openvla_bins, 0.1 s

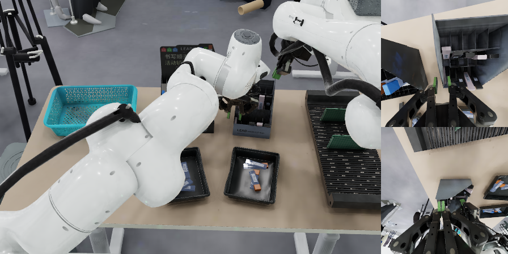R 274 -167 1369, -23 58 78, -18 76 -62, 0. L 140 -39 1387, 0 56 83, 99 14 -10, 26. Camera 968, 0 -74 -68

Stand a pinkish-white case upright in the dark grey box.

128 130 129 128 128 128 0 128 128 128 128 128 128 81
